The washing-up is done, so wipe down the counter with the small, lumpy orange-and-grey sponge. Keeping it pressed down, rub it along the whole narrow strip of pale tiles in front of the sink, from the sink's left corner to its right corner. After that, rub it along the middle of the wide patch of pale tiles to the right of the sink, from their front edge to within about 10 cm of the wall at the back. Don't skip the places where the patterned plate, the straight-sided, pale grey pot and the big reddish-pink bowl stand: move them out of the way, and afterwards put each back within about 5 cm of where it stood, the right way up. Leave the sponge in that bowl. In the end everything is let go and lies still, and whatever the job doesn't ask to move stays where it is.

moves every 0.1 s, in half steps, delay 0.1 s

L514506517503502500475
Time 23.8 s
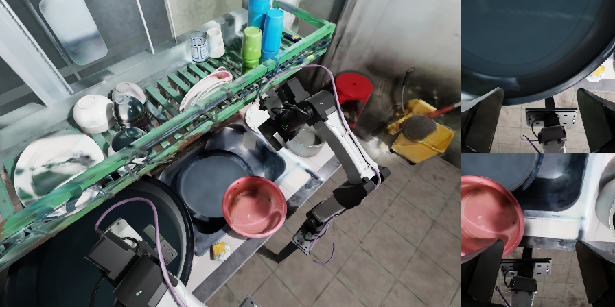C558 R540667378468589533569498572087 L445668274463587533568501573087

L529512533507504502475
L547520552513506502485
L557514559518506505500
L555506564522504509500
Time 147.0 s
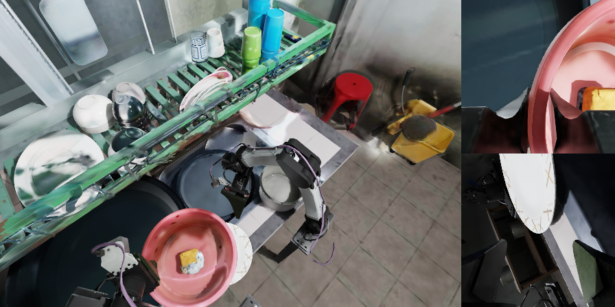C558 R504726327465551421515586549080 L444674277485565575589476538020

R510490490492500491500
R507494493494500494500
R504496496496500496500
R503498497
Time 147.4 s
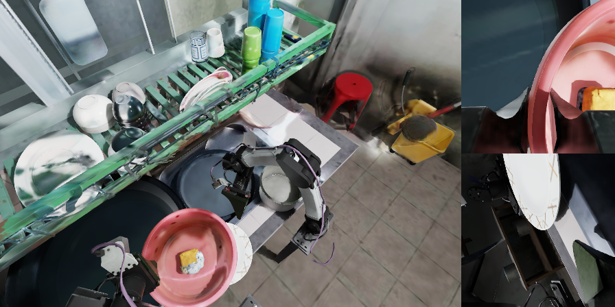C558 R506725326467550420518587546080 L444674277485565575589476538020

hold
hold
hold
hold
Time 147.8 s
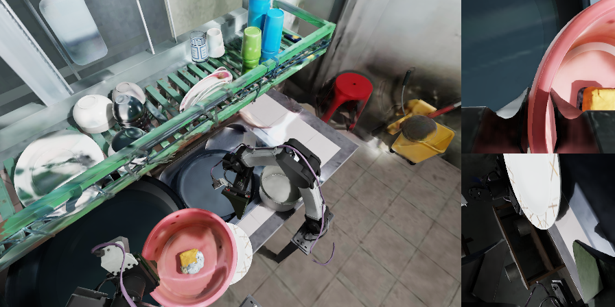C558 R506725326467549419519587546080 L444674277485565575589476538020

hold
hold
hold
hold
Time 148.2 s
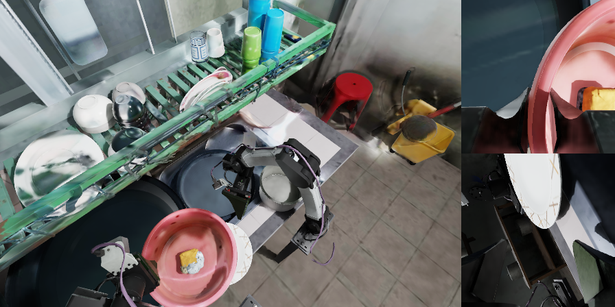C558 R506725325468549419519587545080 L444674277485565575589476538020

R496504501501500501460
R494512500501500501460
R492524497501500501460
R489534494501500501485
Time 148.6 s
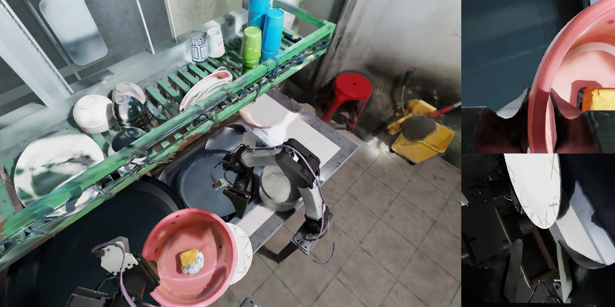C558 R506725325468549419520587545039 L444674277485565575589476538020

R485544493503500503491
R483550491
R479550487506500506500
R476548481504498507500
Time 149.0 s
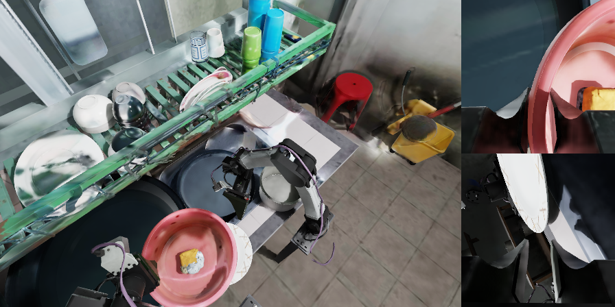C558 R506730325468549419522587543027 L444674277485565575589476538020

R475542474504498507500
R474536472504500507500
R478528477505500509500
R476520481505500509500
